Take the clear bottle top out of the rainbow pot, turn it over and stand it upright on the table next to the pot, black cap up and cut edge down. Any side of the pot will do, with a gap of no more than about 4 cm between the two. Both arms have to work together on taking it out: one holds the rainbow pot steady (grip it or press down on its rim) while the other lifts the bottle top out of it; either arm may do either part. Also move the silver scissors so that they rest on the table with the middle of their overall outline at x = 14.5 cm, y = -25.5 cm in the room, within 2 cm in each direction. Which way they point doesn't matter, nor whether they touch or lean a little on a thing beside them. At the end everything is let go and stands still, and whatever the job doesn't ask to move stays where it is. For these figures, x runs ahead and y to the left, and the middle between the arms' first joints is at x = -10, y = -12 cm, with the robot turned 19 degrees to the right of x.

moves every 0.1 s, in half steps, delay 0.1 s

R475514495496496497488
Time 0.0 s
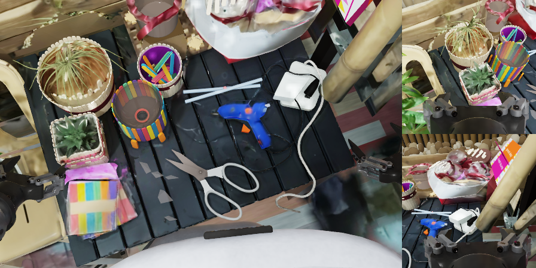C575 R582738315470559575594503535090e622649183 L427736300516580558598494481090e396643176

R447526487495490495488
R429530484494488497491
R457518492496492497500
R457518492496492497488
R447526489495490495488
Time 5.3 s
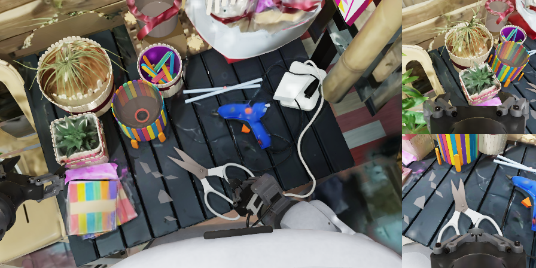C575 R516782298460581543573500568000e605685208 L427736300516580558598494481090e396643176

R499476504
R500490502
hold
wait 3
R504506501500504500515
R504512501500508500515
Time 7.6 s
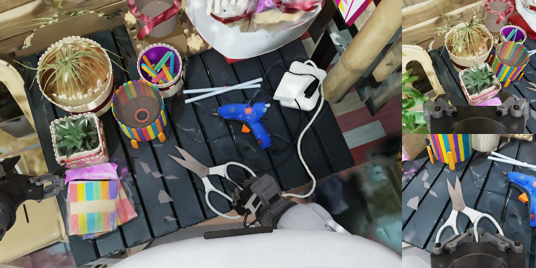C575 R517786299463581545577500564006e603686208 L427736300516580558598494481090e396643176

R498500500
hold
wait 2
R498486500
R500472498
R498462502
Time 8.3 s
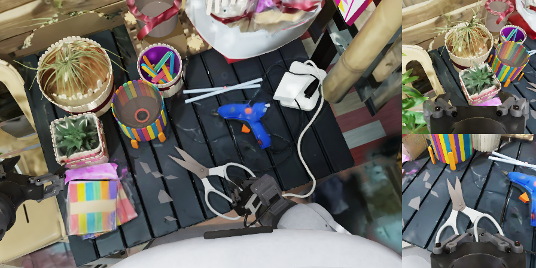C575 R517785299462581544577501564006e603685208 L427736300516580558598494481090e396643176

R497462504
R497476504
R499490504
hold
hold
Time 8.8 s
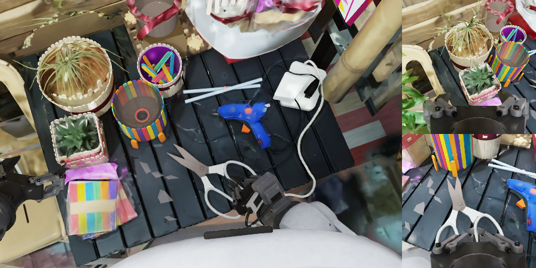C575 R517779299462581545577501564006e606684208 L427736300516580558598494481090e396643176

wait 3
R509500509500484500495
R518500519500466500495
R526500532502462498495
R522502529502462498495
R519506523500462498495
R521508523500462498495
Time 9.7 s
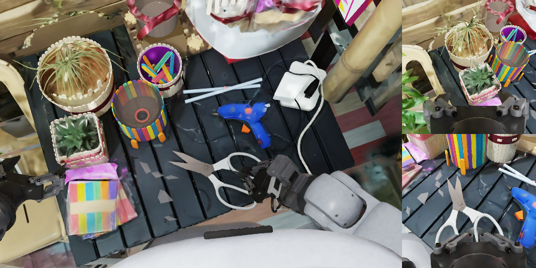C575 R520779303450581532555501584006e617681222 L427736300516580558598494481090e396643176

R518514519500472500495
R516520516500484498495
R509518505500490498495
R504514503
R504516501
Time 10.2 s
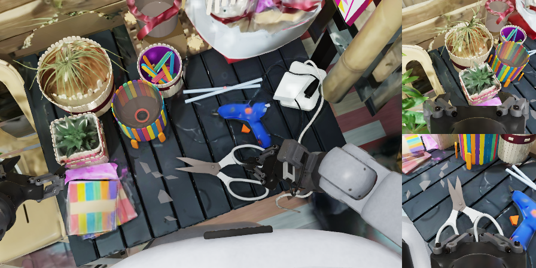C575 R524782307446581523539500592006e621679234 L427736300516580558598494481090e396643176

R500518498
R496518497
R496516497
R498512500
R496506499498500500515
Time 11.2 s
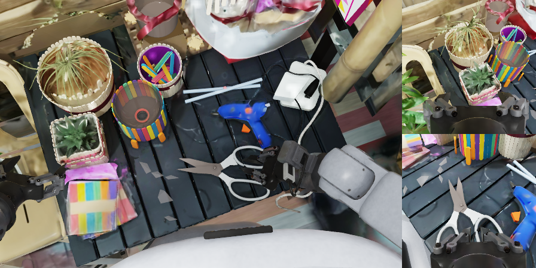C575 R524785307445581522538500592019e620680234 L427736300516580558598494481090e396644177

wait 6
R496474501 L519506511506502499500
R494446503 L535510523510504499500
R479432517502516500500 L543514526510504497492e484512530
R468436528502530502500 L545514528512504498492e481510534
R452438524501532504500 L543516522510504499490
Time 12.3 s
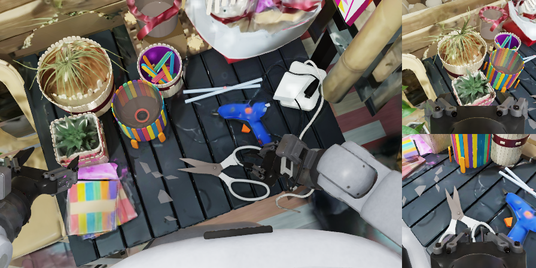C575 R522777309448582526546500589019e620680232 L434738305518575564597495478086e395646179

R456440528504532503500 L543516522510504497494
R467456518503520504500 L526508518508502499500
R469458518501520504500 L526510516506502499495
R470454528502530500500 L535510523510504497500e506528517
R465460518501520504500 L526510516508502499500e502518512
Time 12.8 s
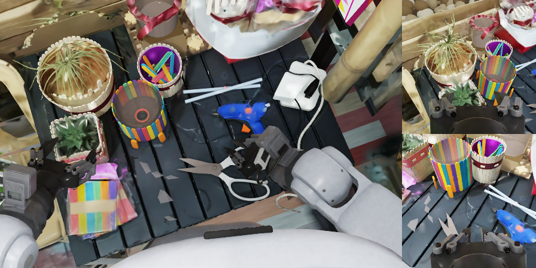C575 R514765316456580540567500574019e612685225 L443741310521569569597496474076e396652183

R466466516502518502500e518498563 L524514515508502499495
R466460530502530500500 L537514523512504498500
R449452533502516498495 L539518521510504497493
R441456530498504498495e500494633 L536518519508504499495
R455460536499500496500e497488625 L528514518508504499500
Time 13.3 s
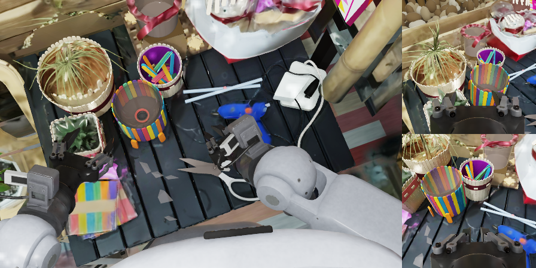C575 R504756322464580547581502559017e609687240 L451744315524562575596497471068e399660186

R452466538499498496500 L526516516506502499500
R447472537497498496500 L526518518
R448476539 L526516518502500498500
R448486541499498496495 L524518517504502499500
R448498539495500493495e449484592 L524524515
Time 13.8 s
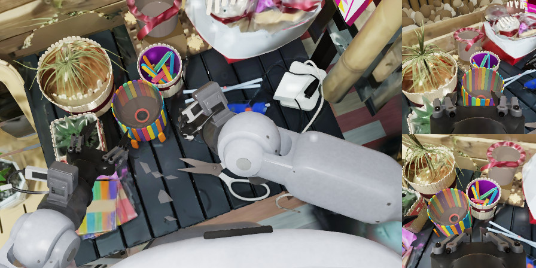C575 R491748331466583545580501559015e603685267 L458748319526559577595498470066e404667189

R452496542497500494500e449482582 L522522513504502499500
R472498528 L515512508
R481510520 L511514506
R482520516496500497500e480482542 L513510508
R480518515e479474552 L511510508502500500500
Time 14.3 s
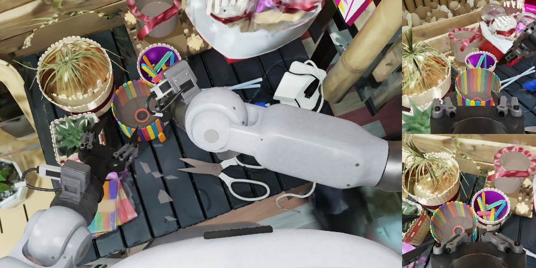C575 R481749338468585542580501559011e594683281 L462752322527557578595498469066e407671191

R487510522 L509510505
R488512511 L508508503
R489510507498500498500e487478535 L505504505502500500500
R491506507e490468543 L503504504
R496502514 L504504503
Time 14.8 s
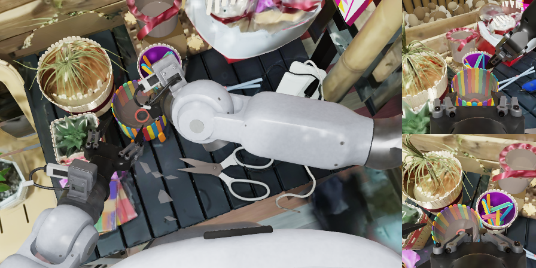C575 R477752340469586540581501559011e589678290 L464754323527556578595499468066e409673192

R495506507 L503504504
R493508505e490476531 L503504504502500500500
R493506505498500498500e488466541 L504502503
R499502508 L504502501
R499500504
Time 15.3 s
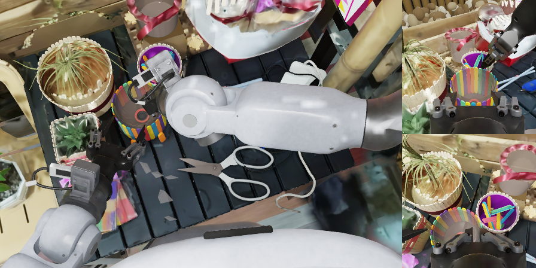C575 R476753342470587540580500559011e587673297 L465755323527555579595499468066e410674192

hold
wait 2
R503508504 L501508504
R503514510 L501516504
R503514508e497480520 L502516502
R500512502e497474526 L500514500
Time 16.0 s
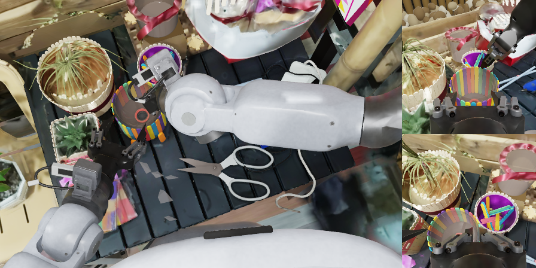C575 R476755343471587540581500559011e587672298 L465757324527555579595499469066e410675193

R500508502 L502510500
R498510498 L502510498
R496510497 L502508498
R494510497e494486513 L500506498
R497512496e494484517 L500506498
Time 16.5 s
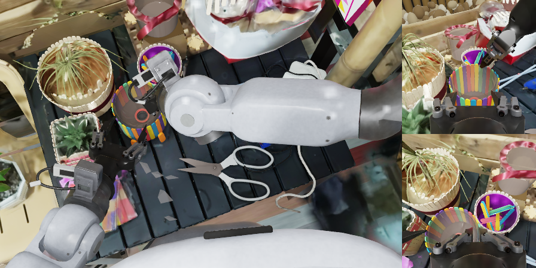C575 R476758343471587540581500559011e586669301 L465759324527555579595499469066e411676193

R500508502 L501504496
R504506501500500500489 L501504496
R505502505500500500489 L501504496
R504502503500500500494 L501504496
R504502503500500500494e503490506 L501504496
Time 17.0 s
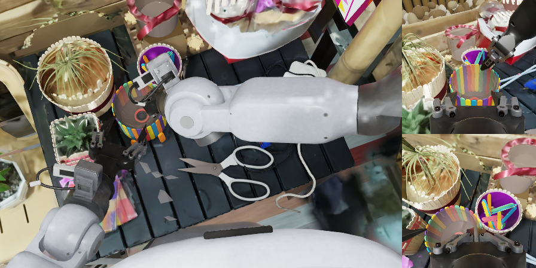C575 R476759343471587540580500559006e585667303 L465759325527555579595499469066e411676193

R504502501500500500494e501490506 L501504496
L501504496
L501504496
L501504496
L501502496
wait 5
R502494500
R500488500
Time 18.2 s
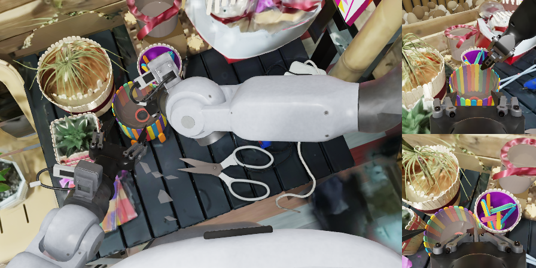C575 R476759343470587540580500559006e585666304 L465759324527555579595499468066e411676193

R500476502
R497466504
R494454503
R494448501e506472519
R494440501e507466521
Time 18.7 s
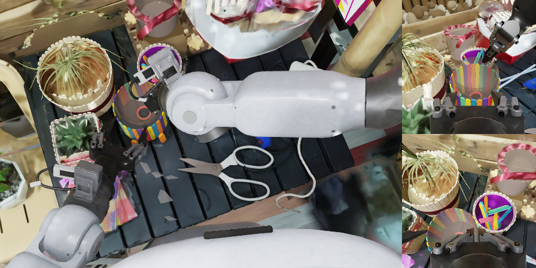C575 R477753343471587539581500559006e587663305 L465759324527555579595499468066e411676193

R494434503
R492426501
R492416501
R492412503
R492410501e507452525
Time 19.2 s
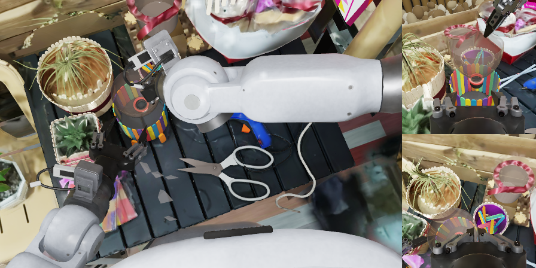C575 R477736343472587539581500559006e589656309 L465759324527555579595499468066e411676193

R492442503e503462521
R493476505
hold
hold
hold
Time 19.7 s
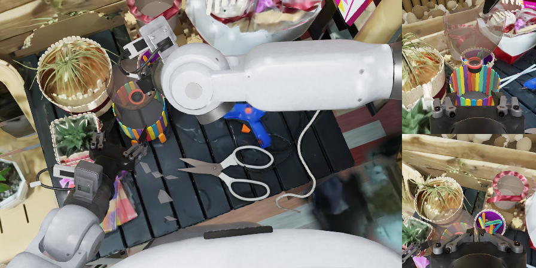C575 R476727344471587540581500559006e591651312 L465759324527555579595499468066e411676193

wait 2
R503496492494500515494 L496478485501502492500
R510494485488500531495 L490456468502502484500
R524496487485500534494 L488442468505500476500
R518494484485500534495 L489436476508500469500
R518494484485502534495e572492457 L485440476509502465500
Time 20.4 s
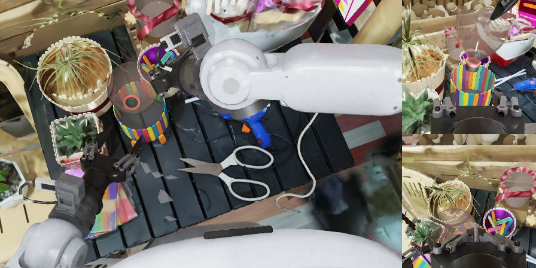C575 R478726341452582532578522559006e603651306 L463753317535551579594486468066e406668188

R518496484483500534495e566492457 L481444473509500465500
R520498485484500532495 L479448473507500467494
R522498489485502534495 L482450471507500467494
R521498491485502534495 L483448478509500465494
R525502491484502532495 L487450478509500465500
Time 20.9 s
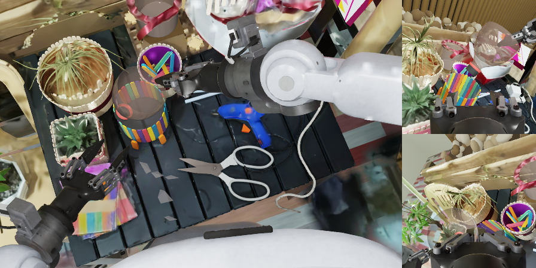C575 R482723336427565521564555554006e619650294 L460742308550534580583457466061e401658182

R521500491486502532495 L488452484509500467500
R523500491486502532495 L492452487507500467500
R523502491484502532495 L497450492507500467500
R523502493484502532495e511526463 L503450496509500467500
R523502491486502532495e505532464 L508450501509500465495
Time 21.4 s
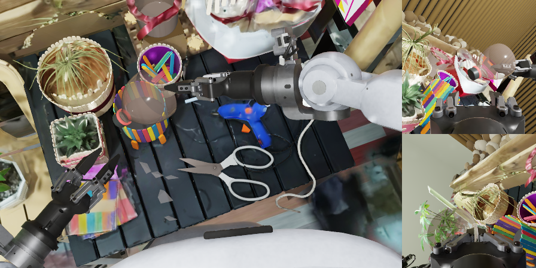C575 R486721333410541513542579544006e626652285 L459731302559513580565433463059e401656180

R523504491483502534495 L513452506507500465495
R523504493484502532495 L520452513507500465495
R521504493486502532495 L526452518509500465500
R517502490486502530495 L526456520508500469500
R515506494487502524495 L522462519508500473500
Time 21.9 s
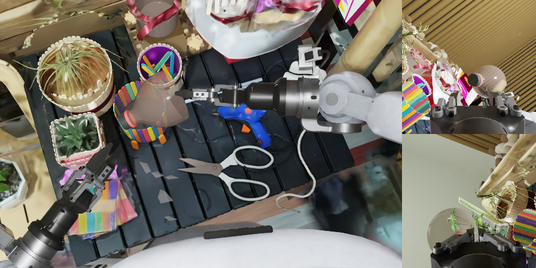C575 R491720329401512509514594531006e625660279 L464721303560491580540417461053e405661180

R511504495489500519495 L516466516507500479500
R506504499495500509495 L509478511506498489500
R506502499497500510495 L509478509505498491500
R504498497496500512495 L509476509504500488500
R504504497495500509495 L509476511506500489500
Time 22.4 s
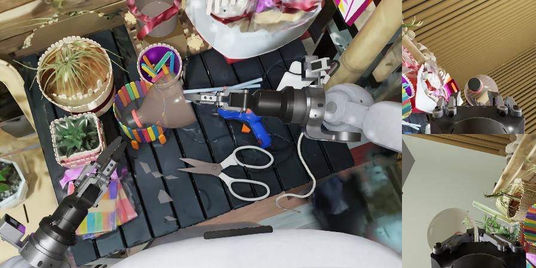C575 R494720328400498509500597525006e622664278 L468717304558480579526413459053e409666181

R504500497495500509495e491518489 L507478511505498493500
R502500498495500507495e491518489 L507482509505498493500
R502500498497500508495 L507480509505498493500
R502500498497500508495 L507480509505500493500
R502502498497500506495 L505480509505500493500
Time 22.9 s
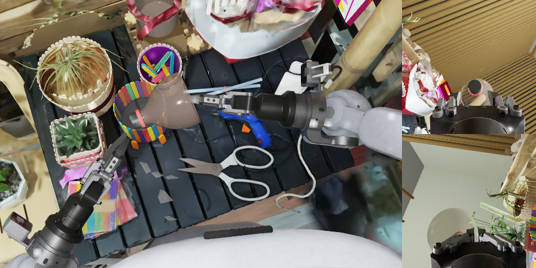C575 R495720327401491509493597522006e620668276 L470714305556475579519411458053e411669181

L503484510504498497500
L501488506
L499488506
L499488506
L499488506
L499488506
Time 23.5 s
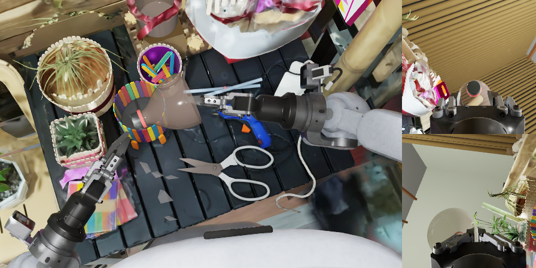C575 R495720327401489509491597521006e619669276 L471713306556473579517411458053e412669182

L499492506
L499496504
hold
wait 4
L509498511500500498494
L516498518501502496493
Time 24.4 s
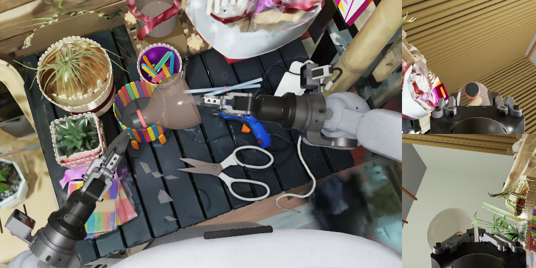C575 R495720327401489509491597521006e619669276 L471712307555472579517412457052e412670182

L518500519501502496495
L514504514
L513504510
L511500508
L509500507
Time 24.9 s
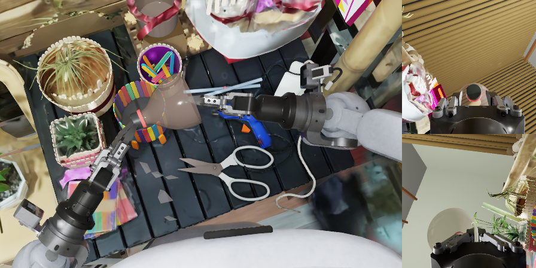C575 R495720327401489509491597521006e619669276 L474712311555470578516412456046e414673185

L509498507
L509498507
L509496507
L507498505
L506498501500502500460
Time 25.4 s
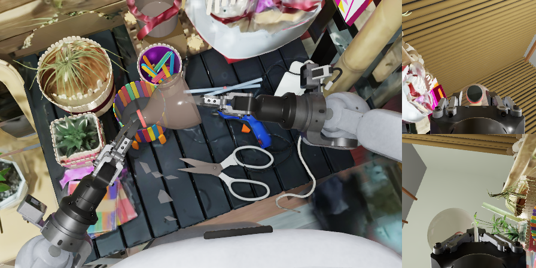C575 R495720327401489509491597521006e619669276 L475711313555471578516412456046e415674185

L504500499500502500460
L504502499500502500466
L502502498500502500471
L502502498500502500471
L502500498498500500471
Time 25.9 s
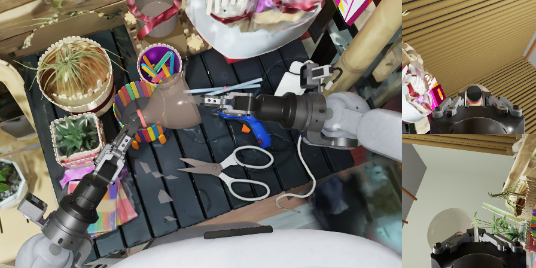C575 R495720327401489509491597521006e619669276 L475711313555470578515412455030e415675186

hold
hold
hold
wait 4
R500500500500500500517
R500500500500500500517
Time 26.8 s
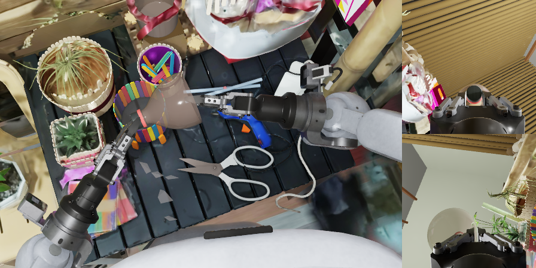C575 R495720327401489509491597521007e619669276 L475711313555471578516412456030e415674186

R500500500500500500513
hold
hold
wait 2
R519500507
R540500516
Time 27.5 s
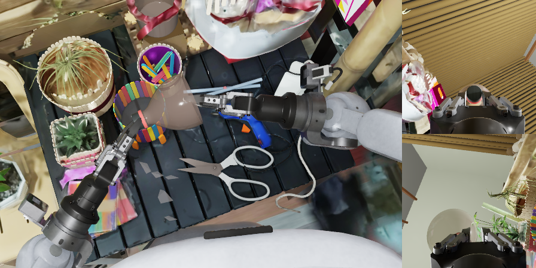C575 R495720327401488509490597520021e620669276 L476711313555471578515411456030e414674185

R558504516500508498515 L507512505496502516490
R563504509500514498515 L517524510492504531490
R563502494498514500528 L519520511491504535490
R562498492500516500521 L521520511489504535490
R564498492500518500531 L521520509489504535490
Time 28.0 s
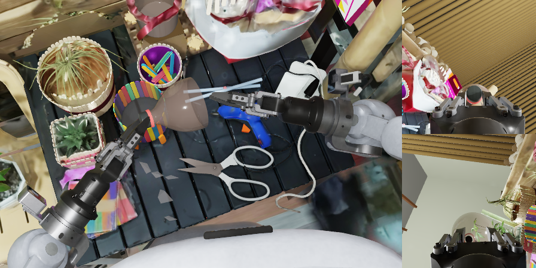C575 R509720328402489517493597521045e626665271 L479717315561489578533414462030e410671186

R564498488500518500521e535482450 L523518509491504533490
R564498488500518500531e533482450 L523518509491504533490
R566498491500518500522 L525520509489506535490
R539500495500510500513 L525516509489506535490
R512500498 L525514511491504535490
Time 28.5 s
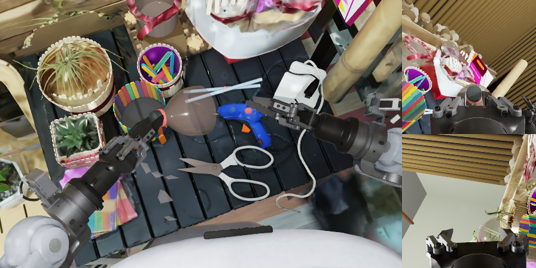C575 R525720326406489532496597522088e634660261 L483725317563519576560426469029e404667188

R502496502 L527516510491504533490
L529516510490506533490
R504500503 L527518512489506535490
R504500503 L526514516491506533490
L528516514491504533490
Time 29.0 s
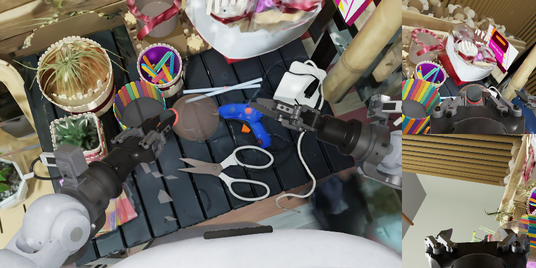C575 R525720325406488532496597522089e634660260 L487732320554547570580447473029e403670195

L526516514491504533490
L529516512490506533490
L526516514491504533490
L526516514491504533490e526542574
L527520510490506533490e520536590
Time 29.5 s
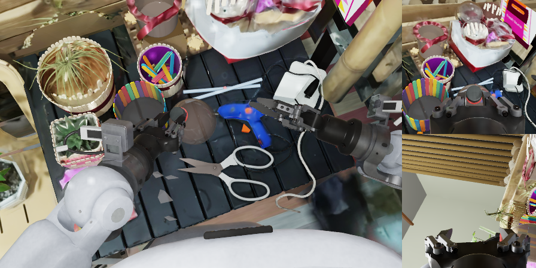C575 R526720325406488533496597522089e634660260 L491738322536569562593473475029e410681207

L523518511491506535490
L523522509489506535490
L525540511493506525490e496500617
L522556515498506516490
L514546502497502508490
